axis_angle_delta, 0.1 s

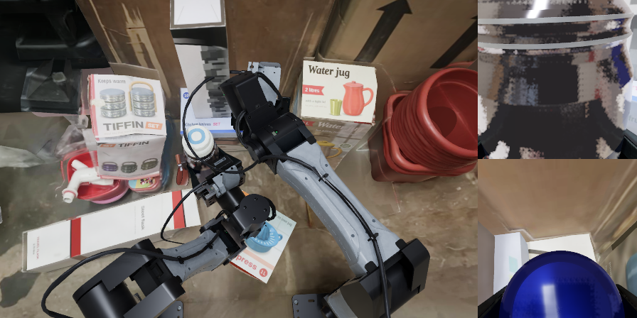R 430 -68 245, 72 -10 -69, -13 -99 1, 68. L 328 60 182, 85 53 -1, 53 -85 -2, 73. Camera 71 -3 870, 35 -2 -94, -5 -100 0

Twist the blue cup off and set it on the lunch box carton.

right position: 2.4 -1.4 -2.0; rotation: -0.08 -0.32 -0.94 7.5; gripper: 5.4
left position: 0.0 0.0 0.0; rotation: 0.81 0.57 -0.14 0.1; gripper: 6.0
